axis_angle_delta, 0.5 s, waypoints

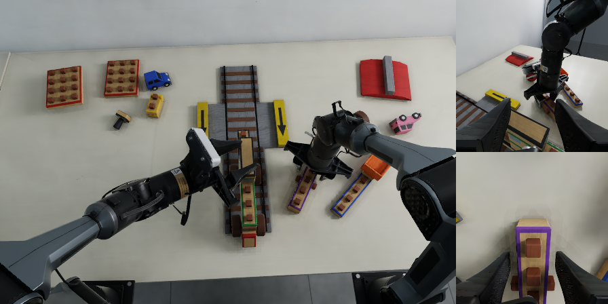R 302 -187 23, 0 0 -100, -49 -87 0, 55. L 261 -2 210, 46 -85 -25, -88 -47 -1, 55. Camera -25 34 827, 43 -1 -90, -3 -100 0

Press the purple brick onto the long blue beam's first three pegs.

right position: -0.2 0.0 -0.5; rotation: -0.10 0.77 0.63 0.5; gripper: 5.6
left position: 0.0 0.0 0.0; gripper: 5.6
